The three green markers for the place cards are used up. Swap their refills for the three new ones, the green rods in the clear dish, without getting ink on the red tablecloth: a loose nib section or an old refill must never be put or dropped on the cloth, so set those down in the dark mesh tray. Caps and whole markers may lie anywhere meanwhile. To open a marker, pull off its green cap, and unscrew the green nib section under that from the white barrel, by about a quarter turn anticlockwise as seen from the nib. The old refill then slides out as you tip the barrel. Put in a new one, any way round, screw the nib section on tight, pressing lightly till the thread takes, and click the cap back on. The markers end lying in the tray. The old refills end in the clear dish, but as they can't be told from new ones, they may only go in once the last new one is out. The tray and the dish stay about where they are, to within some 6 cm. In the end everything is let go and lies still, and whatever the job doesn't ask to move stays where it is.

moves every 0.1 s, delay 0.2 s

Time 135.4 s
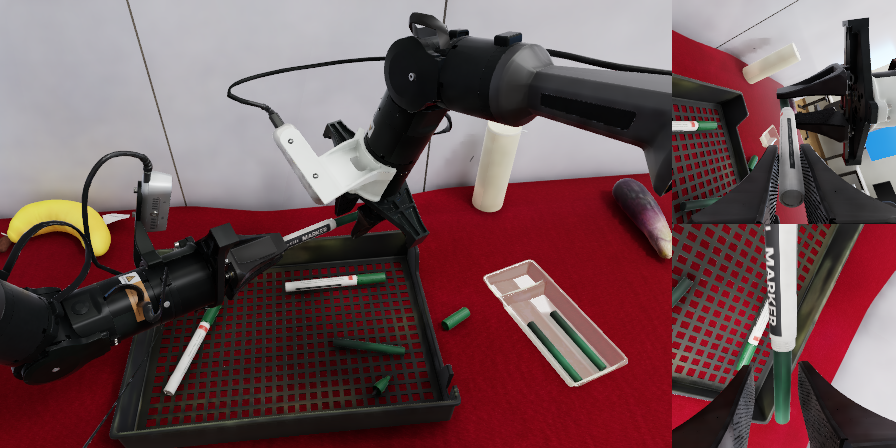C543 R506609367472594519445468577027 L488603353578513561537412472013

R497497501
R498497501
R498498500
hold
hold
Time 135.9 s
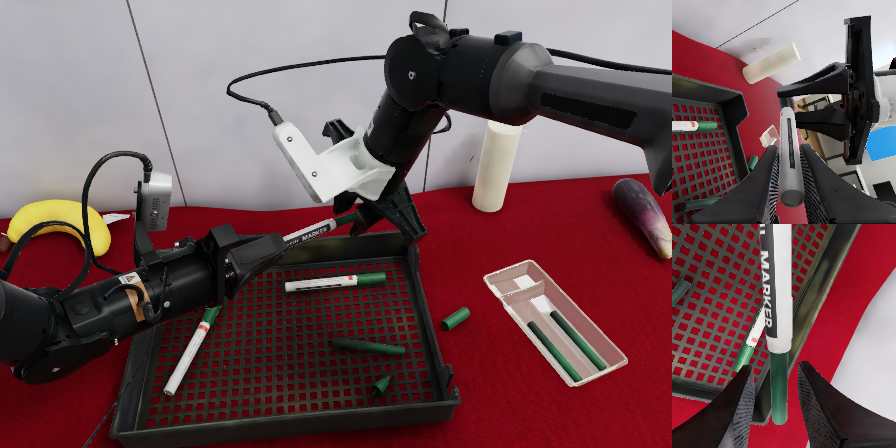C543 R505608367471594519445468577027 L488603353578513561537412472013

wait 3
R498498499
R495496497
R496497498500500501473
R498499498500500500473
R501500499500500500487
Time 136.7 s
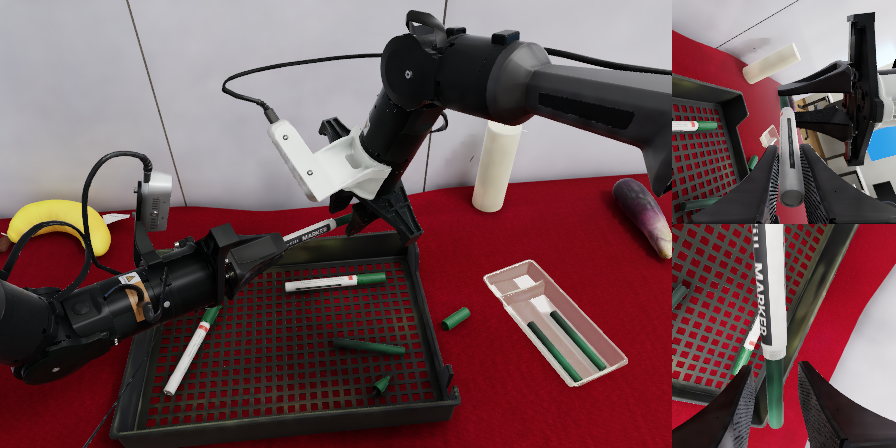C543 R504607366471594520445467577020 L488603353578513561537412472013

R501500500500500500493
R501500500500500500493
R501500500500500500493
R505500502 L493499494
R508501504 L485498488
R510501507 L479497482
R512500509 L476495481
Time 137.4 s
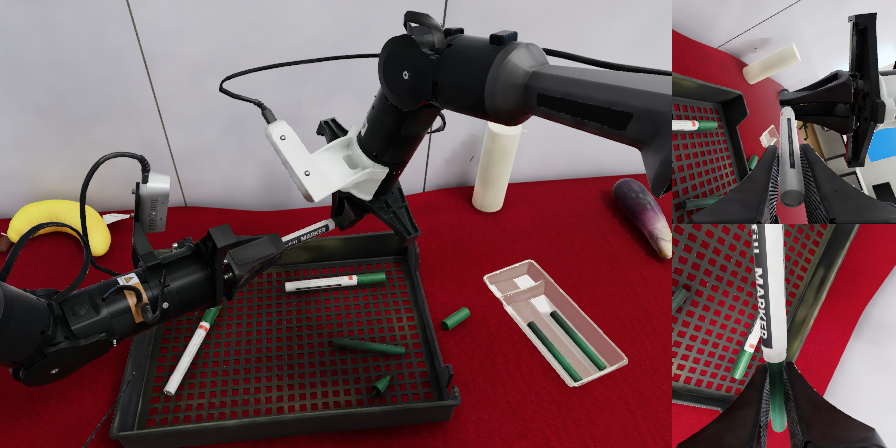C543 R503608366470594519446467577008 L487603352578513562537411472013

R514502510 L476494483
R515504509499502499493 L475494486
R511510503497507498493 L476493503
R508517497494511497493 L476494519
R507519495493511496493 L481494523
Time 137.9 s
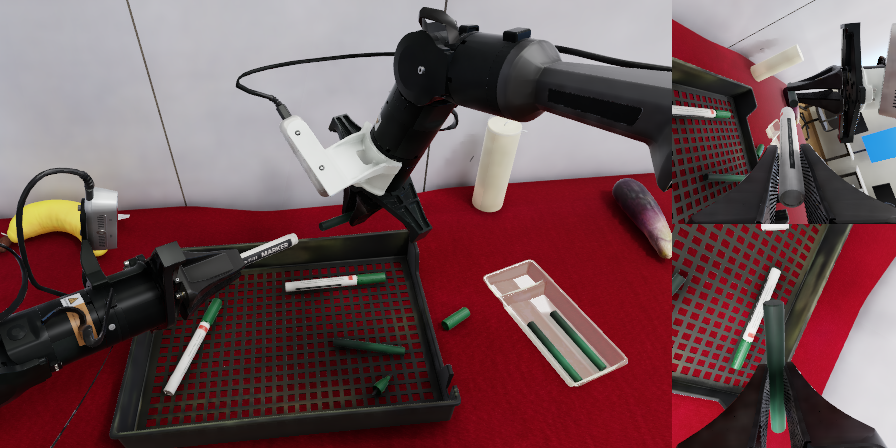C543 R507608369470593520448467579008 L476602347577514562537411474013

R506522492493512495493 L481497528
R506524489492514494493 L480499531
R506523489493513494493 L482499528
R506526488492515494493 L483500525
R507529487492517493493 L483500524
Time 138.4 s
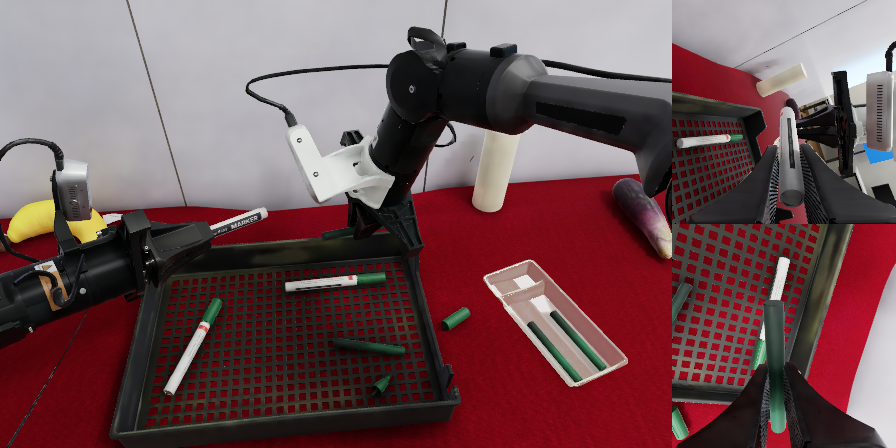C543 R508614366477596517463475590008 L466601359577513562537411472013

R507531485492519492493 L490500516
R507532484492520491493 L495500508
R508533484493521491493 L499499502
R508533484494521490493
R509533484495521490493
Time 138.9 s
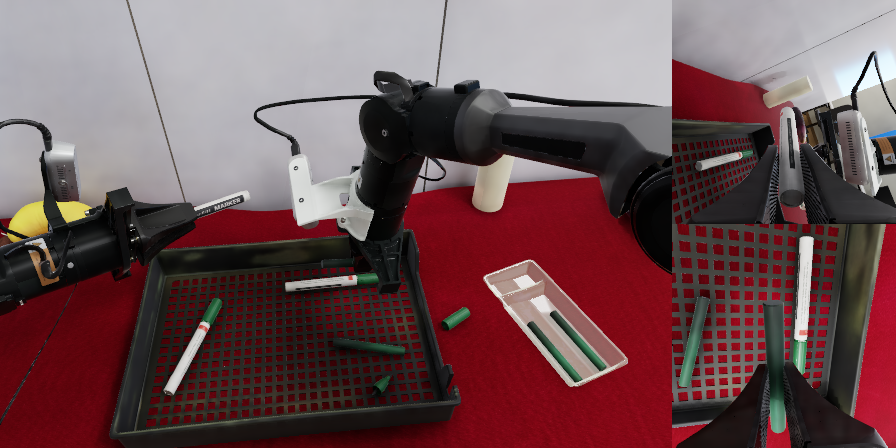C543 R509623361487598513484485598008 L462602365577513562536411473013

R509533484496521490493 L500499501
R509535487497517491493
R508538490498513492493
R507533495499507495493
R505527498500503497493
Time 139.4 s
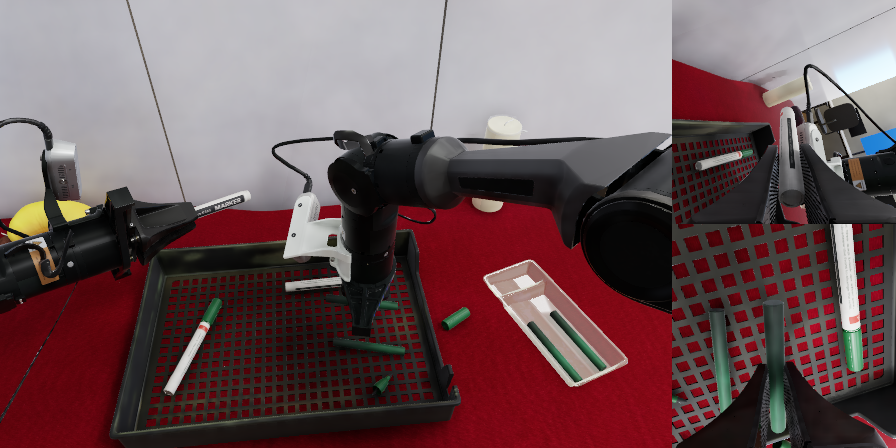C543 R510637355502600509513491599008 L462601365578513561537411472013

R504516500
R504508501
R504504501500499498514
R504504500500499498505
R505504500
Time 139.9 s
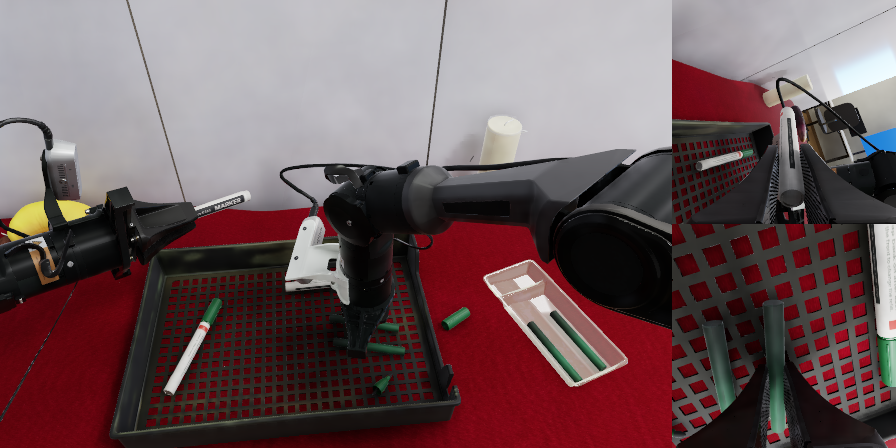C543 R511643354503600509516491598011 L462601365578513561537411472013

R505503500
R504503500
R503503500
R502502500
R502501500500500499506
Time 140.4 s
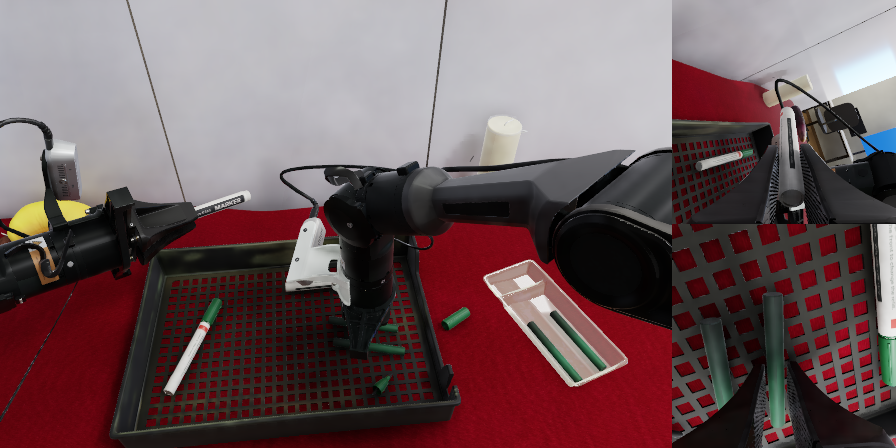C543 R511644354504600509516491598013 L462601365578513561537411472013

R501500500500500499506
R501499499
hold
R501484499
R502469499500501501500
